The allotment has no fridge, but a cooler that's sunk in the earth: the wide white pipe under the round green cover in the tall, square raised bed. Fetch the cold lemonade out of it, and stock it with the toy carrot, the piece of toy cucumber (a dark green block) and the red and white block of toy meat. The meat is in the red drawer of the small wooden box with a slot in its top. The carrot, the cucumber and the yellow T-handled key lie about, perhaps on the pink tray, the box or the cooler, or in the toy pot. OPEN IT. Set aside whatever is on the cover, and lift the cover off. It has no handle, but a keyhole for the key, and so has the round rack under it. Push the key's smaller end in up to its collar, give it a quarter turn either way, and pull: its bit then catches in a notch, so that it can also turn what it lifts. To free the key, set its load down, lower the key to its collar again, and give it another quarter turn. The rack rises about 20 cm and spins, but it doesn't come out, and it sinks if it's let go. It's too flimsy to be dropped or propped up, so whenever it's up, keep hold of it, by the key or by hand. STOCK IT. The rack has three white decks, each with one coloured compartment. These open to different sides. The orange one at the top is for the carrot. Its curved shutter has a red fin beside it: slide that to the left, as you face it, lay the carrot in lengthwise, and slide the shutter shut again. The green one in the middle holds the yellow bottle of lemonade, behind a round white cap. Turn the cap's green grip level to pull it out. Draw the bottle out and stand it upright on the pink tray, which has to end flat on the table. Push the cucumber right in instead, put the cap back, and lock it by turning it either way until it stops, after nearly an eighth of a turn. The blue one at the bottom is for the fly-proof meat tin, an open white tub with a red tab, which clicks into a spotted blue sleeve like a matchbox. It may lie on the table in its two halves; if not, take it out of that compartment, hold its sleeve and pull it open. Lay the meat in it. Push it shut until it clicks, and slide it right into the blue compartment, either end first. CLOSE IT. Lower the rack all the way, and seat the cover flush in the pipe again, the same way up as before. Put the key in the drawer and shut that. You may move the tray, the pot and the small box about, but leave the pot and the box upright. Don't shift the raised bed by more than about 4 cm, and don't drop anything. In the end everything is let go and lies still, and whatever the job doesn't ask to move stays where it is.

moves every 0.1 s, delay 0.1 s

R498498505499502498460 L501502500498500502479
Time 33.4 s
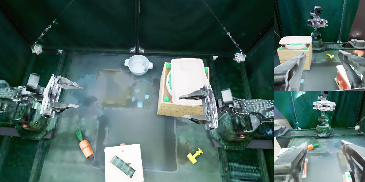C566 R538650305400491499499497600064 L452648313600493493492494400063

R495495510498504497460 L501503501495500503479
R493489521495508494472 L502507502490499506487
R492482530493511492491 L504509502485499508500
R496482536491514490500 L506510501483499510500
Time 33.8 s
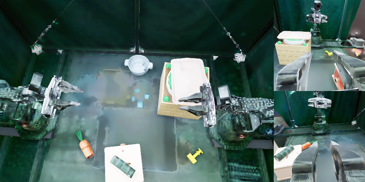C566 R537650309400498505505501600023 L452651313600499493493486401042

R501484537490514489500 L507510501482498511500
R508488536489514489500 L508511501481498512500
R514490534489514489500 L508512500481497513500
R520495531488513489500 L509513500482497513500
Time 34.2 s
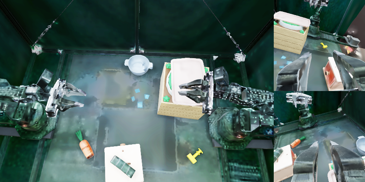C566 R539648322403515521523513596022 L454657313599514493499464407042

R525496528488513490500 L509513500483496513500
R528499523487513491500 L509512500483495513500
R530501520487513491500 L509514500484495514500
R531503516486512492500 L510513499486495515500
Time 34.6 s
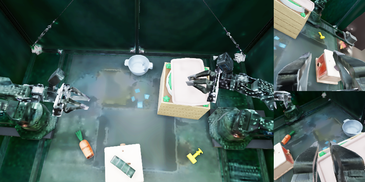C566 R548649331411532533541523588022 L457663312595530492510445417042

R531505514485512492500 L510514499486495515500
R530506511486512492500 L511513496486495514500
R528507509486512492500 L511514496485495514500
R526507507485512493500 L511513494486495514500
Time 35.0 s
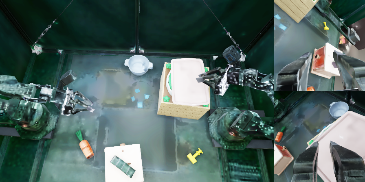C566 R560654336422549538557533575022 L459670310588547490528435430042

R524508507484512494500 L511513494486495515500
R523508507484512495500 L512513494486494515500
R521509507483512495500 L512513493486493515500
R518509506483510496500 L512513493487493515500
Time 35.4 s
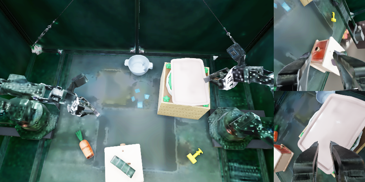C566 R569659337432563538570542558022 L462677308577563486546431444042

R516509506483510497500 L513512493488493515500
R515509507482509498500 L513513491488493516500
R514508507482509498500 L513512491487492516500
R513507507481509499500 L513513490488493516500
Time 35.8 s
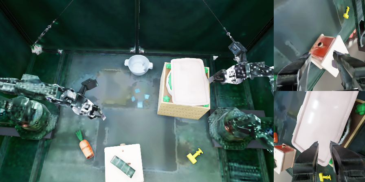C566 R575664339439573530578550537022 L466685305562576483566437459042

R512507506481508500500 L514512490488492515500
R511507507481507502500 L515511490489491515500
R511507508481507503500 L515512489489491516500
R508506507482506504500 L516512488490492516500
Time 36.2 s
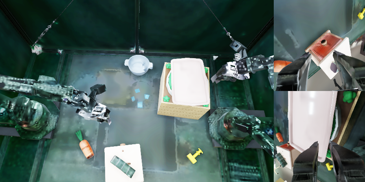C566 R580669341441579517581557515022 L470692301546586478582449475042

R507506507483504504500 L516512487490492516500
R501508506487503503500 L517512487490491516500
R497509505491502503500 L518511487490490516500
R493506503496500502500 L518511487491490515500
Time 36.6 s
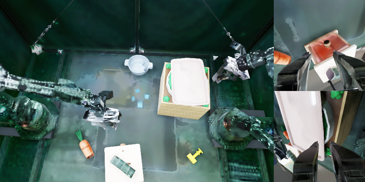C566 R582673343438578505578562497022 L475700296526592471595471492042

R493506500 L517509487492492514500
R493504498 L514504490494494510500
R495502498 L512501491495495508500
R497500498 L511499494496495506500
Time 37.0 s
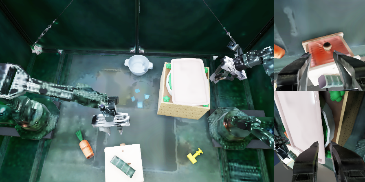C566 R581675344438578503578563496022 L479705292514593467599486501042

R498499499 L511498493497496505500
R498499499 L509497495497496504500
R498499499 L508496494497497503500
R499499499 L506494496498498501500
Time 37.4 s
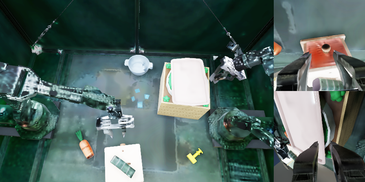C566 R581675344437578503578563496022 L481707290507593465600495506042

L508493497498498501500
L508493497498497502500
L508494496498497502500
L506493498
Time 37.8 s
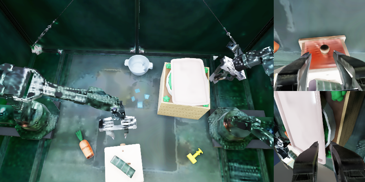C566 R580675343437578503578563496022 L483709289504593463600499509042

L505490498
L504490499
L504489500
L503489500
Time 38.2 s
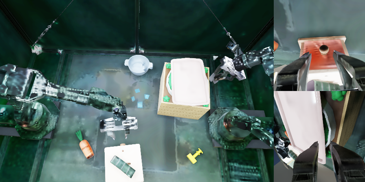C566 R580675343437578503578563496022 L483709289503593463600501510042

L503489500
L503490500
L502491499
L501494500
L501496500
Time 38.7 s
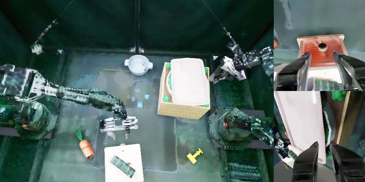C566 R580675343437578503578563496022 L484707289504593463599500510042

hold
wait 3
R499501499500500501500 L501503498
L502506495
R499503499500500504500 L503514492499500500500
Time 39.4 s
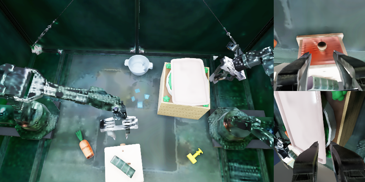C566 R580675343437577503577563496022 L484707288505593463599499510042

R499505499501500506500 L504521487498500501500
R498506498500500507500 L502526487
R498506499499500506500 L501527489
R497505499500500505500 L500525492
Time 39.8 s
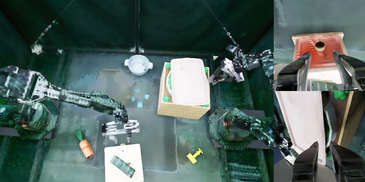C566 R579676343432573503573568498022 L486711284506592461599498511042

R496506499500501504500 L498524493
R498504500 L496518495
R497505500 L495516497
R496505500 L495516498
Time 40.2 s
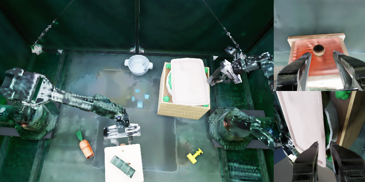C566 R578678342429571503571571497022 L487715282507592461599498512042

R495505500 L493515499
R495505500 L494512499
R495505499 L494510500
R496504499 L494511500
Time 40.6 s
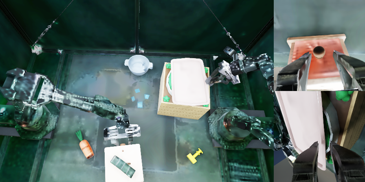C566 R577679343429570504570571498022 L487716282507592461599498512042

R498503500 L494511500
R499502499 L494510500
R499502499499500500491 L496508501500501502460
R498502500499500500491 L497505500500501501460
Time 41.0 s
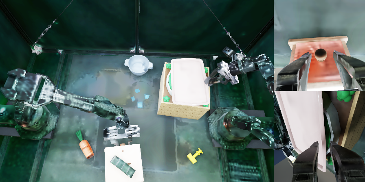C566 R576680343429570504570571498020 L486718282505592461599499511035

R497503499499500500495 L498502500500500500472
R497504500 L499502501500500500478
R497504499 L500500501500500500478
R498504500 L499500500500500500478
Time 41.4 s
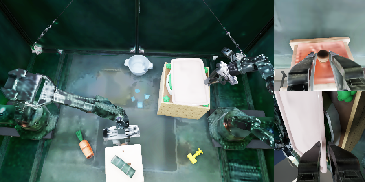C566 R576680343429570504570571498013 L486718282505592461599499510023

R499504499
R499504499
R500503499
R500503498
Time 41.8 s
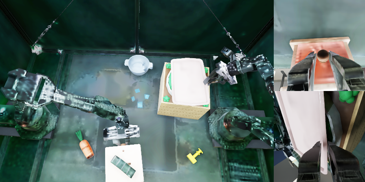C566 R575681343429570505570571498013 L486718282505592460599499511023

R500503498
R500503499
R500503498499499499487
R500502498499499499487
R500502499499500500493
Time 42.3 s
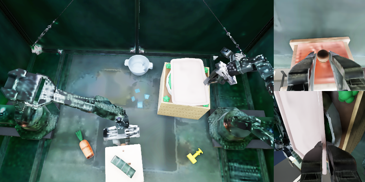C566 R575681343429570504570571497008 L486718282505592460599499511023

R500501499499499500493
R500502499499499500493
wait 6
R501499499 L499501504
R501498499 L499500508
R500494500 L497500516
R501490501 L496501525
R501487501 L495501532
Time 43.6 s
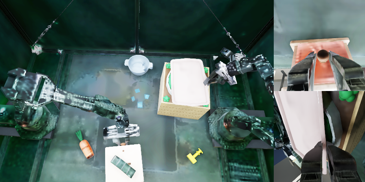C566 R575681342429570503570571497007 L486718284505591460599499510023

R500484502 L493501535
R499485503 L493501536
R499485505503501501493 L493501535
R499487504504501501493 L495500524
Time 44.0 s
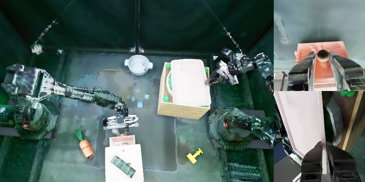C566 R575679341430571500571570495007 L485718294505591460599499510023

R499489505504501501493 L494501521
R499490505504500501493 L495501520
R499491505503500501493 L495501522
R500491505503500501493 L496501518
